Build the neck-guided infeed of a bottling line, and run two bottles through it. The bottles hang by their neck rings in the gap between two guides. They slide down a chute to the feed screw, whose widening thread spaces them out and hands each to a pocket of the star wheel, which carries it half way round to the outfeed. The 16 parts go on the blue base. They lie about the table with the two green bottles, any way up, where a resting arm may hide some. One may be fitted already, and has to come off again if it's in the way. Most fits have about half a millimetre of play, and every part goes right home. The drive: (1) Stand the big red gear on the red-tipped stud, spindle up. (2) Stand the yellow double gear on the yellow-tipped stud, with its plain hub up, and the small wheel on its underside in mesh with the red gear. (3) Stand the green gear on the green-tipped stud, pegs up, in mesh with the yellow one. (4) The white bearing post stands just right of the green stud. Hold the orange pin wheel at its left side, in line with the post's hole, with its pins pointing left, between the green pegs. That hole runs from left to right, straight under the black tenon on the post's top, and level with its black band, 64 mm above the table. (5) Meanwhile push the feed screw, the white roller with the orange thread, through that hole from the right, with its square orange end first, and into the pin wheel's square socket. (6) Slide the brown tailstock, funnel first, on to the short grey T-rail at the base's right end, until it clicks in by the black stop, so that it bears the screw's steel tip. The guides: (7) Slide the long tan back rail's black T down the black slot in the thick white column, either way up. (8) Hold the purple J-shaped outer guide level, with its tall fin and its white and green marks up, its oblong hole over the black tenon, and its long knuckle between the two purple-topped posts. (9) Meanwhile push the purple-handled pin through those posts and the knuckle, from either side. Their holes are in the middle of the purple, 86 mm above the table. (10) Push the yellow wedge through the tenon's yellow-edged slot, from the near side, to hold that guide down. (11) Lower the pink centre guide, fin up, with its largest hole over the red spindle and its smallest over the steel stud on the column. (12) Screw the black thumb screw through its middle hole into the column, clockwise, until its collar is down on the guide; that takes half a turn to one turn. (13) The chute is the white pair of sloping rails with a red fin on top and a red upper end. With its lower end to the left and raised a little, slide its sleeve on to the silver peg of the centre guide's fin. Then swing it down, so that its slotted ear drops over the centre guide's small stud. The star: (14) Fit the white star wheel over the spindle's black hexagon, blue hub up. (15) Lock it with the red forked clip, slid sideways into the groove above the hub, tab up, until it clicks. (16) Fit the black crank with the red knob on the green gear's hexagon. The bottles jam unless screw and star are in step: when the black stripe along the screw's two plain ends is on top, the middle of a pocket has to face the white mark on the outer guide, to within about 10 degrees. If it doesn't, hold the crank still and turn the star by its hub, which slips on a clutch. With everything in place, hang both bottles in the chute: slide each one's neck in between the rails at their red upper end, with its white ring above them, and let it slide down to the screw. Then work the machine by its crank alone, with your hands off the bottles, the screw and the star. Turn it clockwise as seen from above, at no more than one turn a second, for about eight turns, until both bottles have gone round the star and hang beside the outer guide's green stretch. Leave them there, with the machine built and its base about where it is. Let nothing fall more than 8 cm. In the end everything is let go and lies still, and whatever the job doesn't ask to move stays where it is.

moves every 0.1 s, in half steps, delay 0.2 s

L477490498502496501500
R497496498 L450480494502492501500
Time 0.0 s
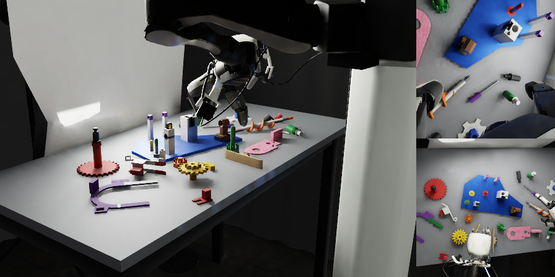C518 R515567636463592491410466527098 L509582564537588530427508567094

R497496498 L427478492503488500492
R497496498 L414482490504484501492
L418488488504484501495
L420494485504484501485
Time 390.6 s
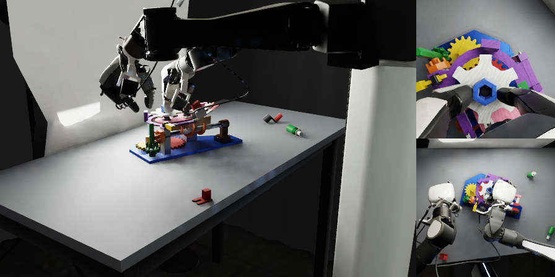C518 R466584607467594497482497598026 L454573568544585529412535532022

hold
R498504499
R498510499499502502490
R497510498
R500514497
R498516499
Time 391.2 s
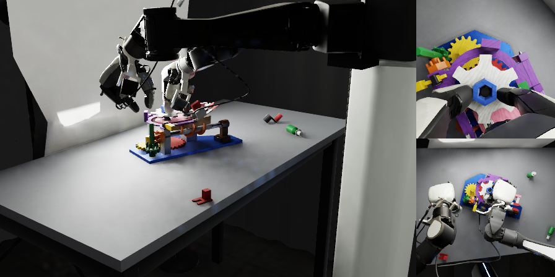C518 R466584607467594497482497598026 L454573568544585529412535532022

R500514497
R500514497
R498514499
R498512499
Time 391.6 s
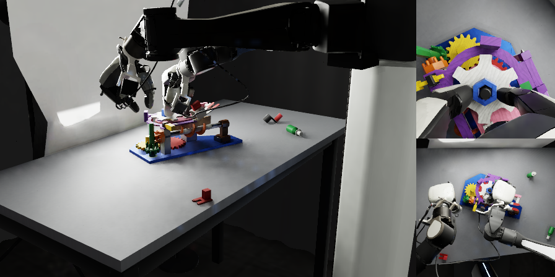C518 R466587607467594496483498598026 L454573568544585529412535532022

R500508497
R500500500
hold
hold
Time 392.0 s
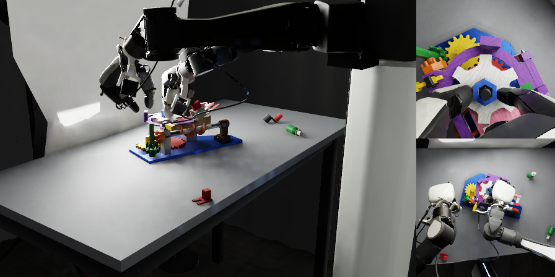C518 R466588607467594497483497598026 L454573568544585529412535532022

hold
R500502497500500500517
R500502497500500500517
R500502497500500500512
R500500500500500500507
R502500501500500500506
R502500501500502500505
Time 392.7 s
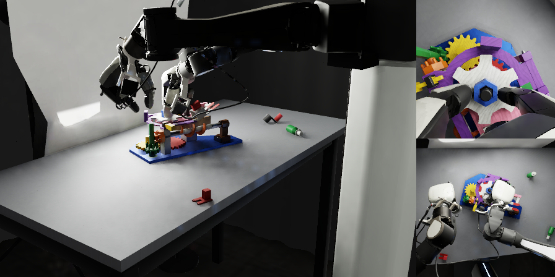C518 R466588607467594496482497598030 L454573568544585529412535532022

R500500500500500500505
R500500500500500500505
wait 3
R504476501 L484500484
R509454504 L470500466
R511438505498496506500 L455498449
R509428509498490513500 L448498439
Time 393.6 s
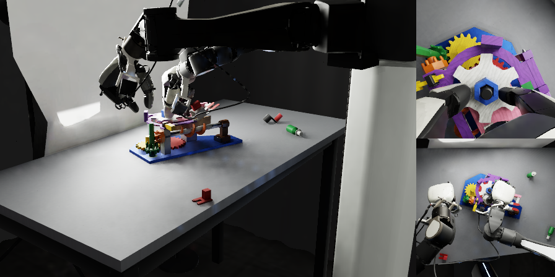C518 R467586607468595496482498598032 L452573566545585528413535534022

R511440513496490512500 L455498446
R529454535496490512500 L456498452
R546460552495488514500 L457498453
R559462566497490515500 L457498453
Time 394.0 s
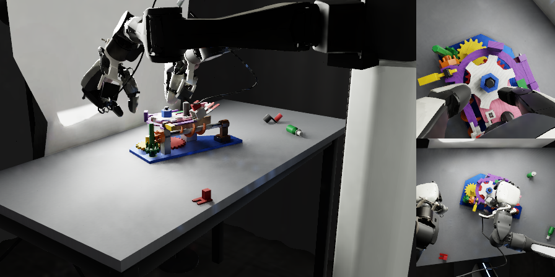C518 R468576606462592492476498597032 L444573556544585527412535533022

R565472578496496512505 L464500457
R570484581497498510505 L471500465
R572492578497500508500 L475500470
R553494560 L482498480
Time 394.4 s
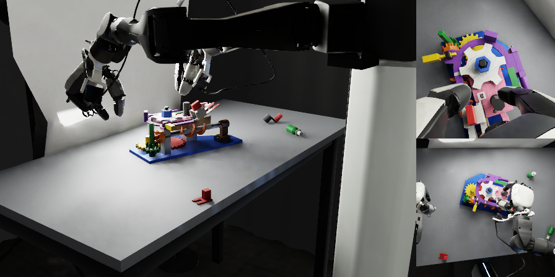C518 R477570613456588485467499594032 L437573547544585528412535533022

R553498560498502503505 L484498484
R557496558498500506505 L486500485
R567496562497500508500 L484500484
R551498556 L489498487
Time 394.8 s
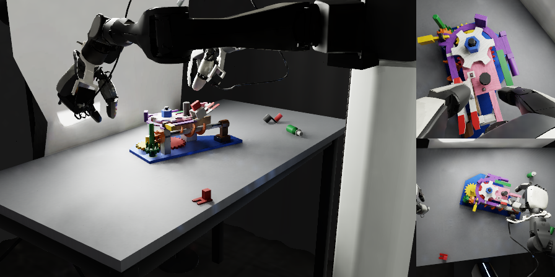C518 R486569622452586483465500594033 L434573543544585528412535533022

R554498558500506503505 L491500489
R557498558499504504505 L491500489
R567498557499502504505 L489500487
R553498553 L493500490
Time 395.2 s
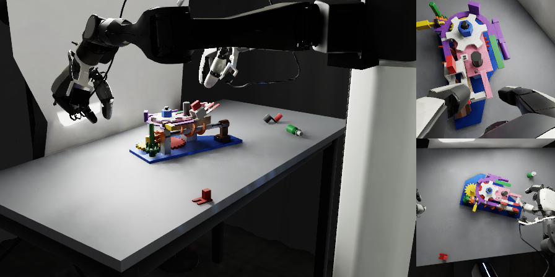C518 R495569630449584481465500594033 L431573541544585528412535533022

R554498555502506501505 L495500494
R557498555500504503505 L495500494
R566498556499504502505 L493500493
R552498551500506500500 L495500494
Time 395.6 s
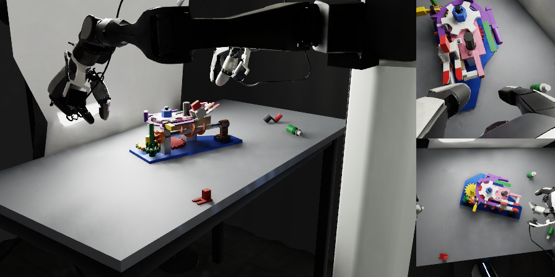C518 R504569637447583481465499594034 L430573539544585528412535533022

R552498554502508501505 L496500495
R558500553503506500505 L498500496
R568502556502504497505 L496500495
R553500547501506498500 L498500496
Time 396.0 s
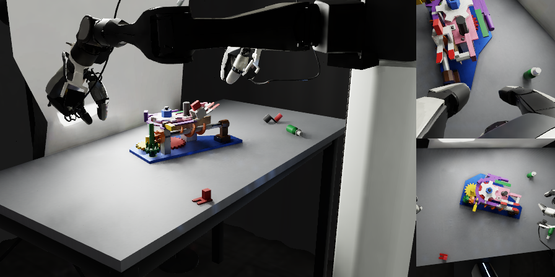C518 R513569645446582481467500594035 L429573538544585529412535532022

R552500551502508497505 L497500498
R555502554503506495500 L497500498
R562504558503504495500 L497500498
R552502551502506497500
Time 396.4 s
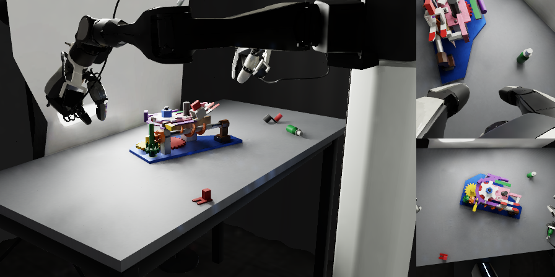C518 R523570653447583482468500595035 L429573538544585529412535532022

R555506554505506493500
R559512552504504491500
R566516556504504488500
R549508545504504491500
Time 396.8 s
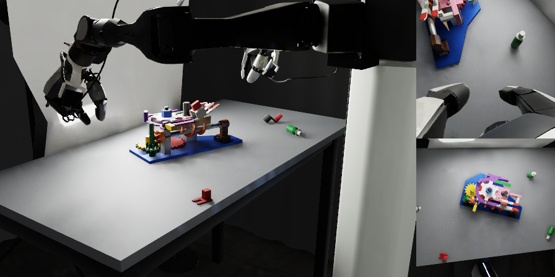C518 R531571660449585484469500595035 L428573537544585529412535532022

R548516543505502486500
R549526542503500482500
R554536548502500480500
R538522537502500487500
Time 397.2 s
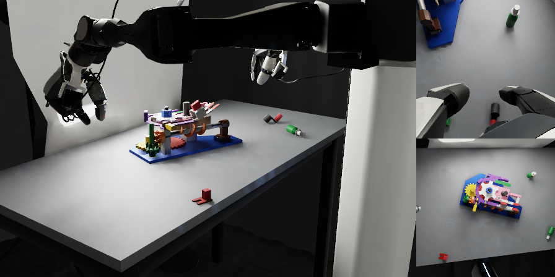C518 R540574668456589486470500595035 L428573537544585529412535532022

R530536526499496484500
R527554521497494480500
R528566522497492476500
R520568517496492478500
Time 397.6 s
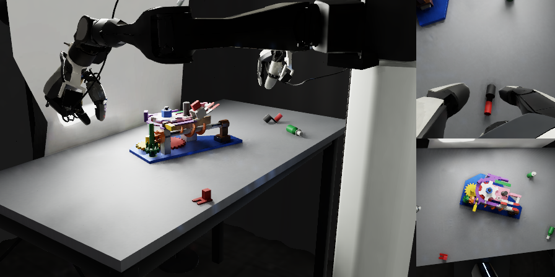C518 R548581674466593486469503595035 L428573537544585529412535532022

R515566510494492481500
R508550503495494487500
R504542501495494489500
R501538498496496492500
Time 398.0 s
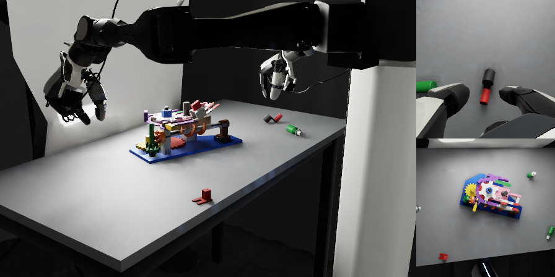C518 R552592678480596482466510594035 L428573537544585529412535532022

R500532500497498493500
R498528496496496495500
R496524495495496497500
R498522496
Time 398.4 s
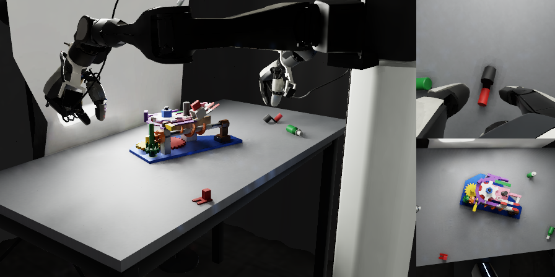C518 R553598679485597480465514593035 L428573537544585529412535532022

R497518498
R500518497
R500516497
R500514500
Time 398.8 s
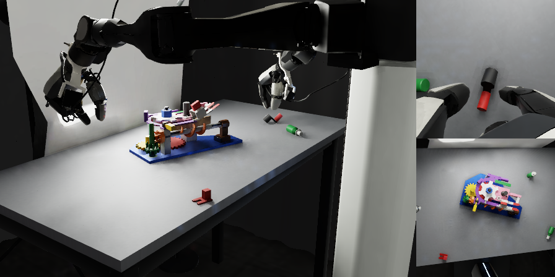C518 R553601678486597478464515592035 L428573537544585529412535532022

R498510499
R498508499
R498506499
hold
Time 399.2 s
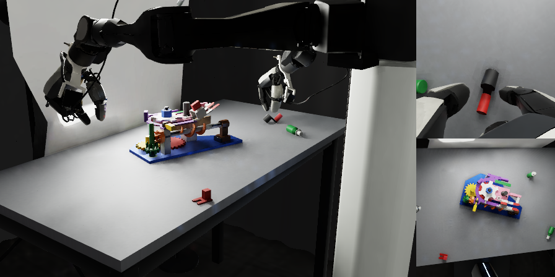C518 R553603678486597478464516592035 L428573537544585529412535532022

hold
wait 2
R499512502500502497500
R497522500500504497500
R495522497
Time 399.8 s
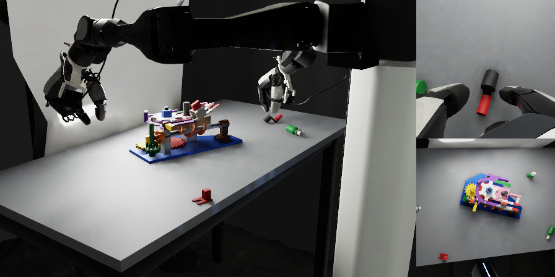C518 R553604678486597478464516592035 L428573537544585529412535532022

R496522492
R497520493
R500516497
R500514497
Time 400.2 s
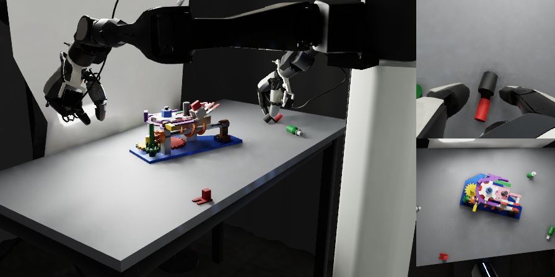C518 R552607678487597478466516593035 L428573537544585529412535532022

R500514497
R500514497
R500512497
R498510499
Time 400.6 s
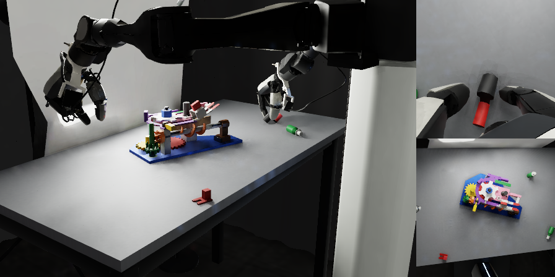C518 R552609677487597478466516593035 L428573537544585529412535532022

R498508499
R498506499500500500462
R501504498500500500462
R500500500500500500479
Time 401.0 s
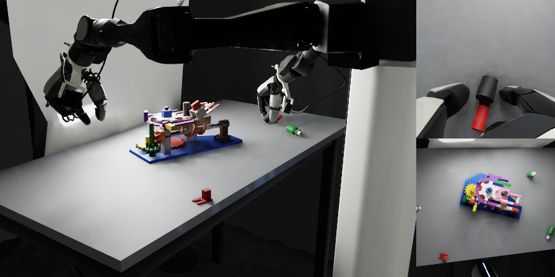C518 R552611677487597478466516592030 L428573537544585529412535532022

R500500500500500500484
R498500499500500500484
R500500500500500500484
hold
hold
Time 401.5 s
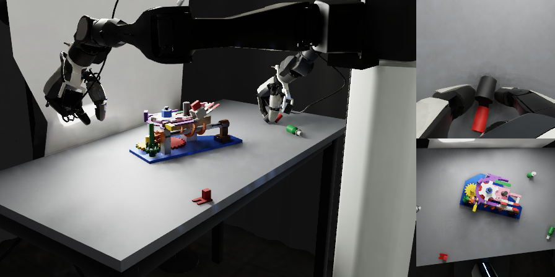C518 R552611677487597478466516593021 L428573537544585529412535532022

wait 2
R500478497
R498454496
R491426496499494509490
R487406498501488516490
R486392492505482521490
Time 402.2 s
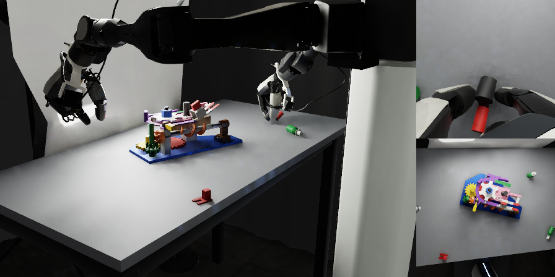C518 R552608676488597478464517592021 L428573537544585529412535532022

R479382485505478523490
R472386473504476525490
R464388467502476528490
R462418463499476522490
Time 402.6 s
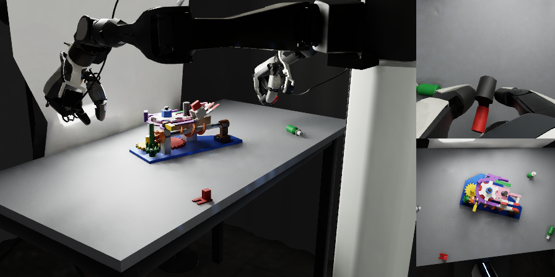C518 R546590671479595475449511585021 L428573537544585529412535532022

R457442460498478516490
R454458455498478513490
R465474463495486511490
R461480462496482509490
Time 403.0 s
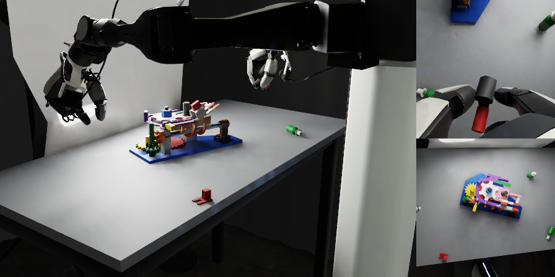C518 R539576665472592472435503576021 L428573537544585529412535532022

R452480457500474507490
R451480455500476507490
R447484450498474506490
R444486448502470504490
